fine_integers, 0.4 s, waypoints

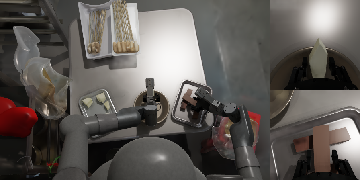R 418 -269 43, 41 54 -74, 80 -60 0, 41. L 455 -42 49, 61 -6 -79, 2 -100 9, 42. Camera 78 29 1347, 30 1 -95, 0 -100 -1
41831,-26936,4277,-23839,-11908,-9227,4057,45497,-4235,4885,29028,655,9770,4170

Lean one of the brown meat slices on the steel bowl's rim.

41826,-26810,4183,-23916,-11798,-9227,1994,45118,-4263,5622,29029,637,9674,4528
